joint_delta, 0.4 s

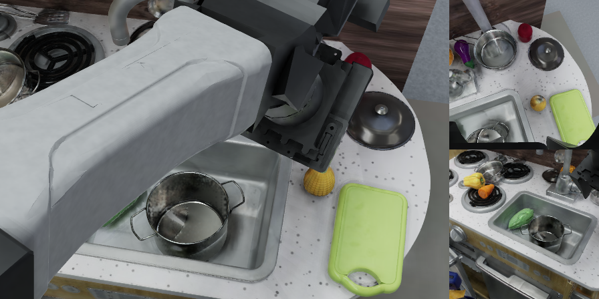R joints -24 101 80 -37 -3 -3, 380 -162 183, 52 -17 -84, -34 -94 -2, 57. Camera 32 -162 683, 56 10 -83, 17 -99 0

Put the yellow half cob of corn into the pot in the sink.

R491568528514524517499
